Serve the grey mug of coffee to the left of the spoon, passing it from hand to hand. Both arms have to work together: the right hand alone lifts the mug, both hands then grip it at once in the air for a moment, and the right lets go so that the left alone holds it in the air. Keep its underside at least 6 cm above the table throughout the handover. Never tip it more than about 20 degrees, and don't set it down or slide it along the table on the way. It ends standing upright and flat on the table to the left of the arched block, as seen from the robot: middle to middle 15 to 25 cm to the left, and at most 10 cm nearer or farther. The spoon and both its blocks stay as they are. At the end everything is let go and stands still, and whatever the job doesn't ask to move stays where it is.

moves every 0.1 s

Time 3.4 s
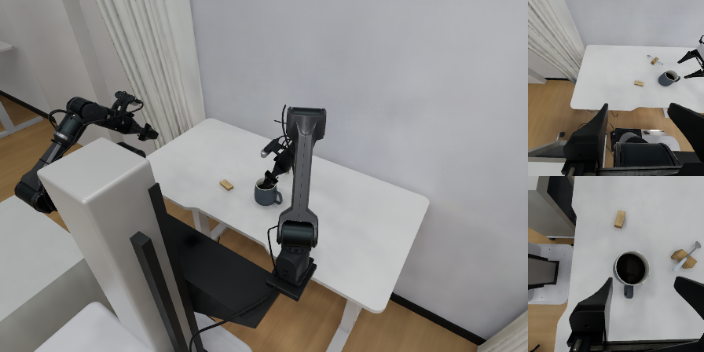C540 R512703492459588525555502584100 L404647483538568563586500448100

hold
hold
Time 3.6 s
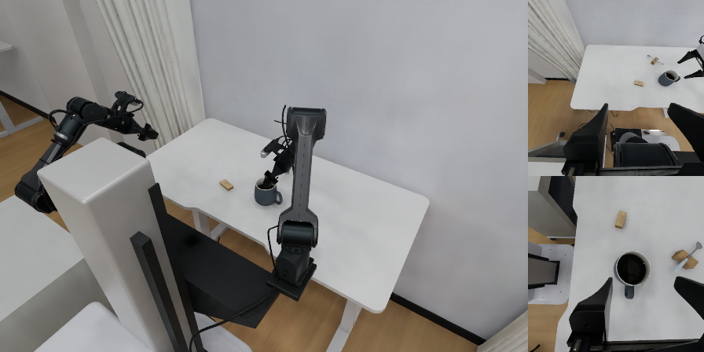C540 R512703492458588524554503584100 L404647483538568563586500448100

hold
hold
R496509501
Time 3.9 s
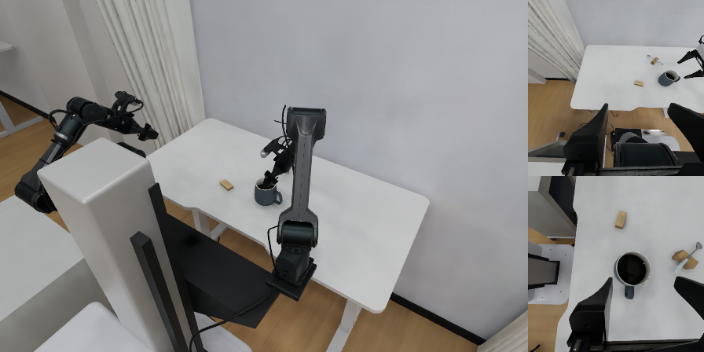C540 R512703492458587524554503584100 L404647483538568563586500448100

R493518501
R489527503
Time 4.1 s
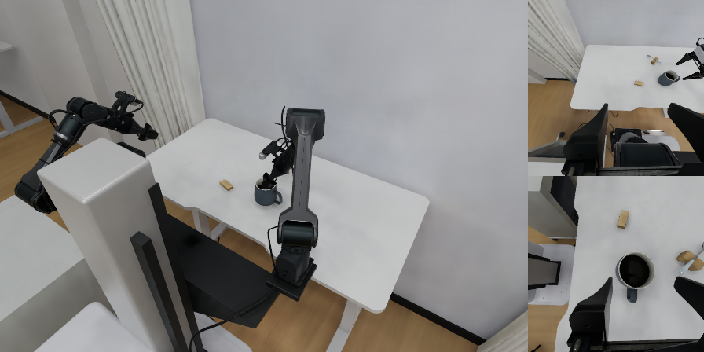C540 R510707492457587523554504584100 L404647483538568563586500448100

R487532507
R489530509
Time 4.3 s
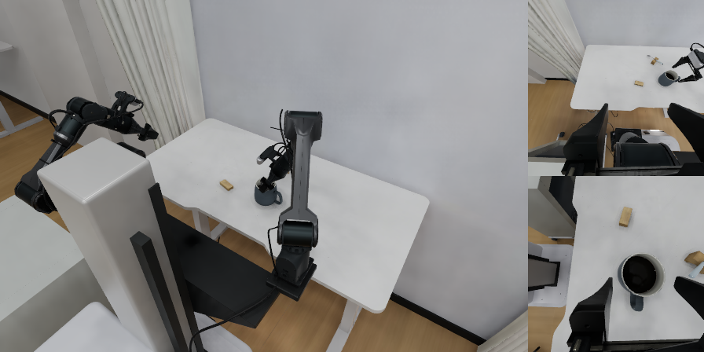C540 R507712492457587523553505584100 L404647483538568563586500448100

R491525510
R495518509
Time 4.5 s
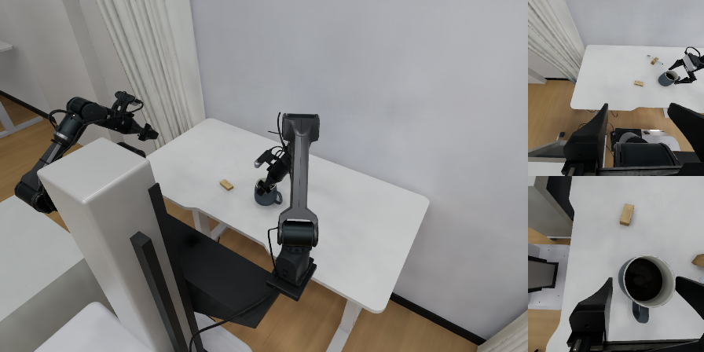C540 R505716493457587523554504584100 L404647483538568563586500448100

R497513507
R500507505
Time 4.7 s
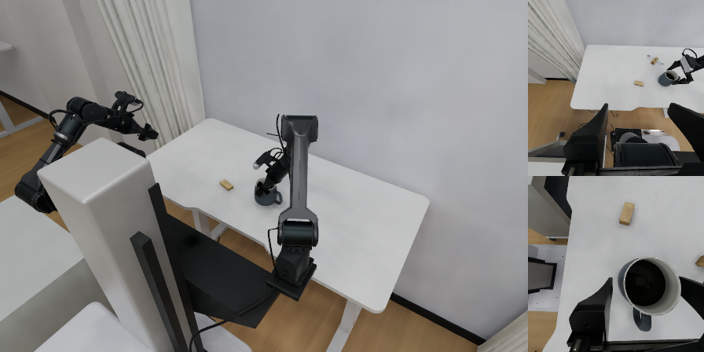C540 R504718494457587523554504584100 L404647483538568563586500448100

R501503504
R503501503
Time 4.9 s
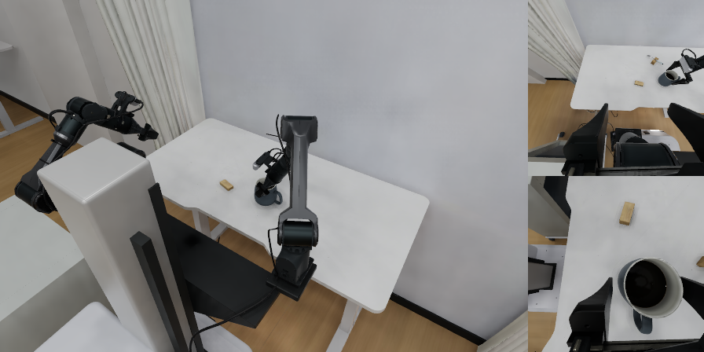C540 R504719494457587523554504584100 L404647483538568563586500448100

R503500503
R503500502501501498460
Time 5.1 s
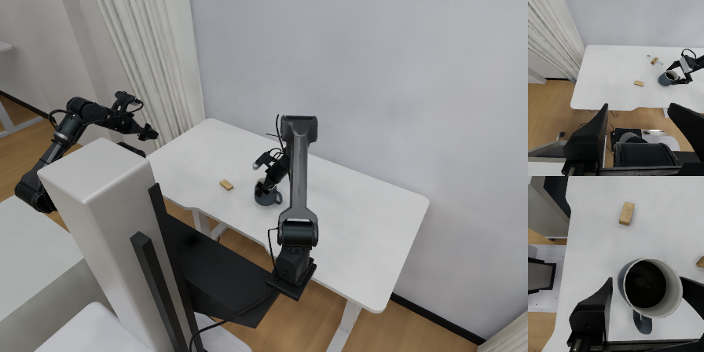C540 R504719494457587524554504584093 L404647483538568563586500448100

R503500502501501498460
R502500501500501499460
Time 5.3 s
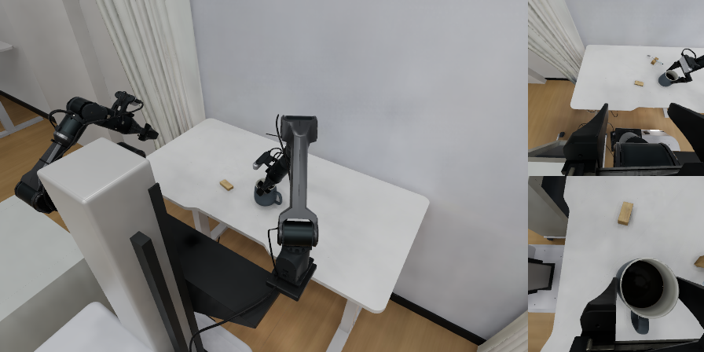C540 R504719495458587524554503584086 L404647483538568563586500448100

R501500500500501499460
R501500500500500499460
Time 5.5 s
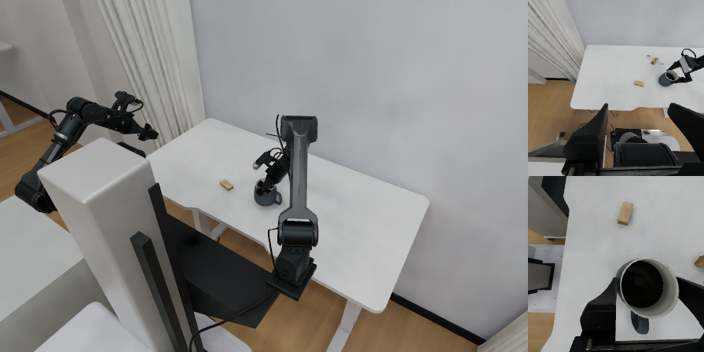C540 R504719495458587524554503584086 L404647483538568563586500448100

hold
hold
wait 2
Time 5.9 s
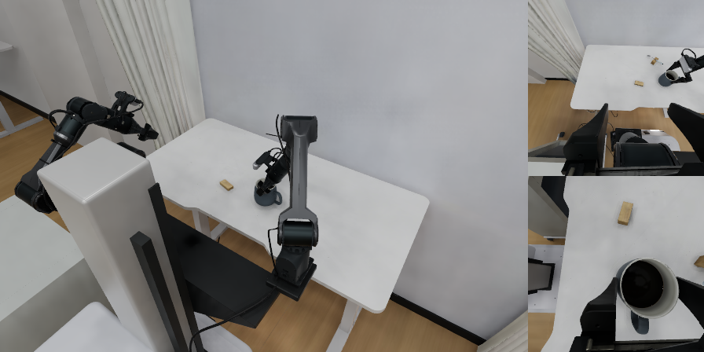C540 R504719495458587524554503584086 L404647483538568563586500448100

L503500503500501500500
R500499500 L507499506500503500500
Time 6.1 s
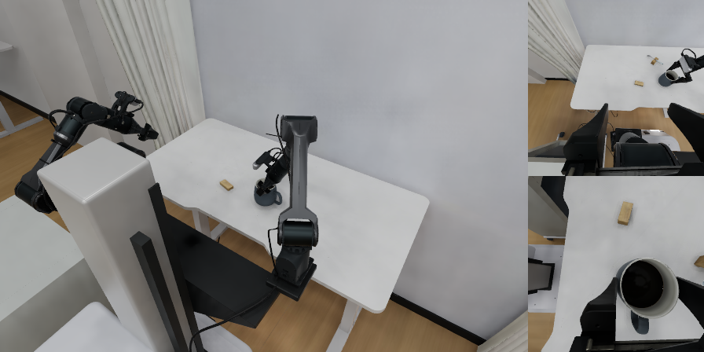C540 R504719495458587524554503584086 L404647484538568563586500448100

R500495500 L522503518499508500500
R501491500 L535506528499513501500
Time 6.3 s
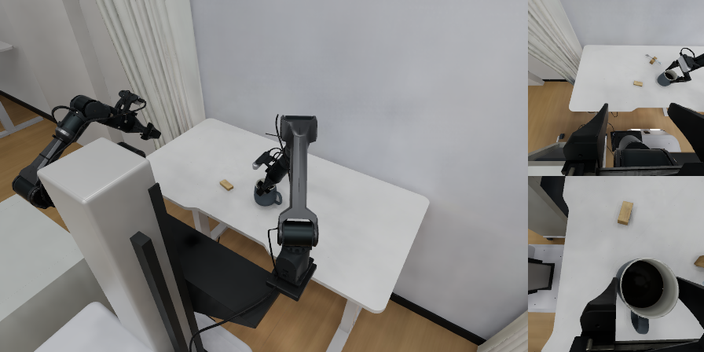C540 R504719495458588524554503584086 L407648486540569560583500444100

R501484501 L548513532500516502500
R500478501500498501490 L554517532502517502500
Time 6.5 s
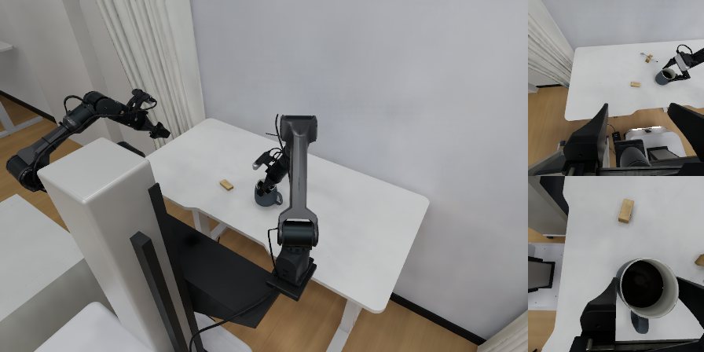C540 R505719494460589522554503584086 L414651492544571555577502437100

R498471503501496501490 L556522528504517502500
R496464506502495502490 L557525523505517501500
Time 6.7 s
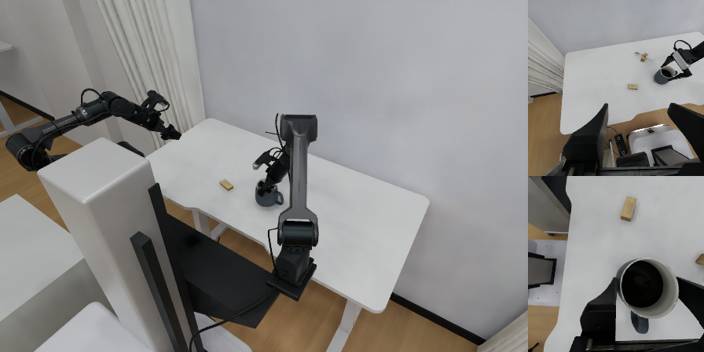C540 R505717493460589520552504585086 L423655497548571551570504429100

R494460509503494503490 L556527517506516501500
R494459511503493503490 L554527515507516501500
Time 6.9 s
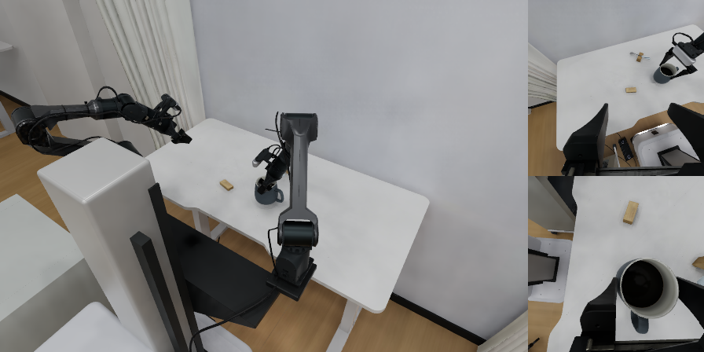C540 R505714493459589519549504587086 L431661500551571549563508423100

R493459513503492503490 L553527511506517500500
R492460513503492503490 L553528508506519499500
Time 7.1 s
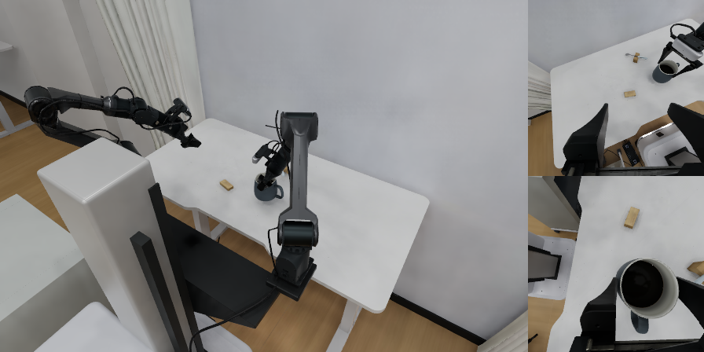C540 R504710494458589517545504589086 L439666502554570546556511418100

R491461513503492503490 L553529505504522498500
R489462513503492503490 L552529504503523497500
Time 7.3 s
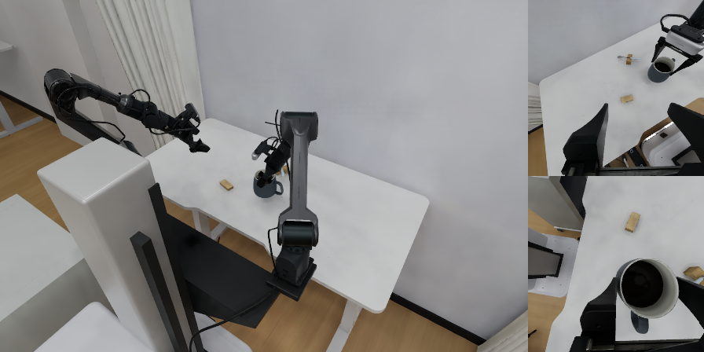C540 R503707495457589515541504591086 L448671503559570540545513412100

R487463515503492503490 L551530504500525495500
R486464516502492503490 L551529503497527494500
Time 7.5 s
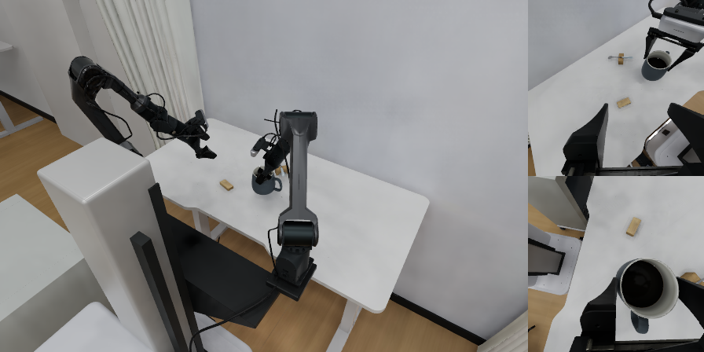C540 R502704497456589513536504593086 L454679504564571531532512406100

R484467517502492503490 L551526504495529491500
R483472517502493503490 L548526505494530489500
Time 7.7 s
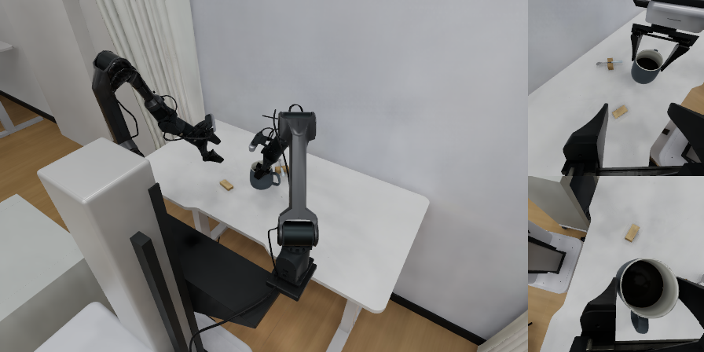C540 R499700500456589512532503595086 L462684505570569517516508402100

R483479515501493503490 L542526504493529487500
R483483514501493503490 L538525503492528487500
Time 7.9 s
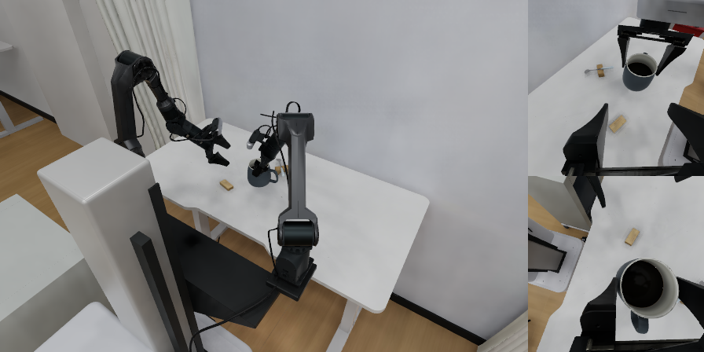C540 R497699502455589510529503596086 L469689506576565502501502400100

R485485513501495503490 L529520502494524488500
R487485512501496503490 L522516502495520489500
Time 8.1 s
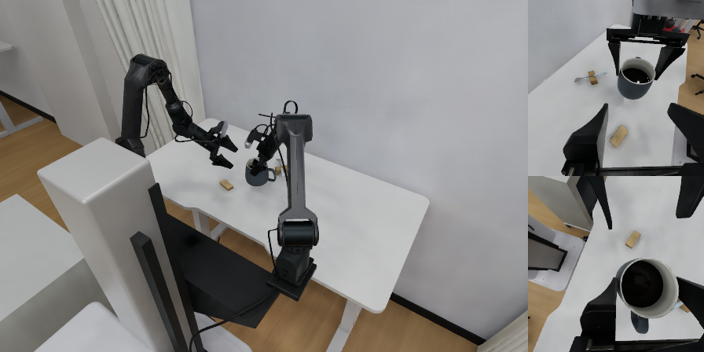C540 R495700503454589509526504597086 L473693508579560490488499401100

R491484509501498503490 L514509500497514492500
R494484507502498502490 L508504500498508494500
